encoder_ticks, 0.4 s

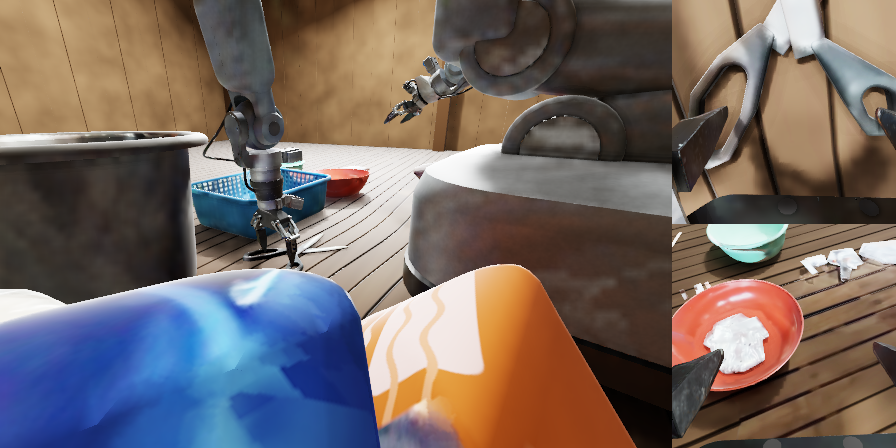R joints -109 51 48 119 51 -19 16, 382 -438 292, 80 -15 -58, -19 -98 -1, 101. L joints -14 -64 127 -80 -54 12 7, 327 232 13, -1 -8 -100, -99 10 1, 99. Camera -153 670 330, 55 -76 -35, -81 -59 0
808,2629,2591,3402,2633,1827,2234,101,1894,1316,3487,1132,1433,2184,2127,99

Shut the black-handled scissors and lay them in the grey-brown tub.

808,2629,2591,3402,2633,1827,2234,101,1912,1310,3483,1151,1433,2177,2126,99
